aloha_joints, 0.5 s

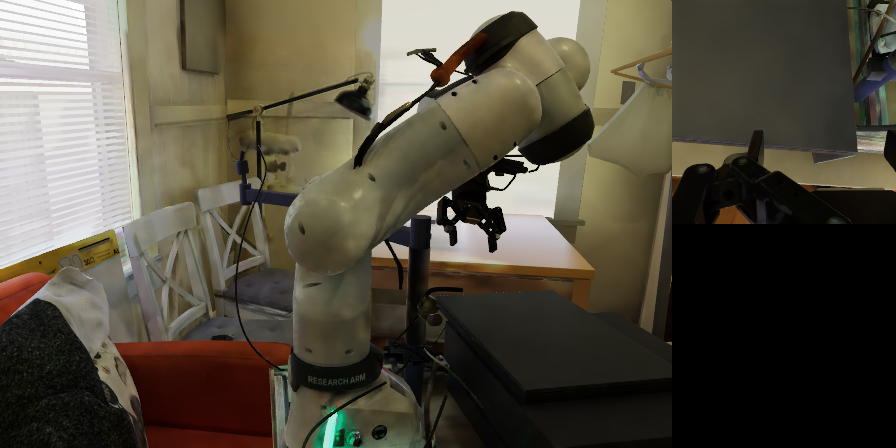R joints -12 -56 -97 -105 -52 64 -10, 334 296 199, -13 -64 -75, -98 -6 21, 88. Camera -92 -683 493, 14 96 -23, 99 -14 0
[-0.218, -0.974, -1.685, -1.840, -0.913, 1.114, -0.170, 1.00]

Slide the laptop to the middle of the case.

[-0.091, -0.964, -1.806, -1.794, -1.030, 1.149, -0.113, 1.00]
